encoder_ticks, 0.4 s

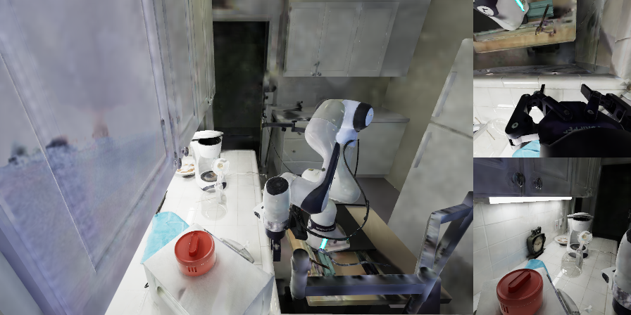R joints 49 -20 -9 -152 -8 123 52, 281 220 281, -7 -14 -99, 8 99 -14, 88. Camera 454 827 999, -3 -89 -45, -100 4 0
2602,1821,1946,316,1954,3453,2639,88

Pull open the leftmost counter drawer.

2758,1835,1901,266,1843,3487,2799,88
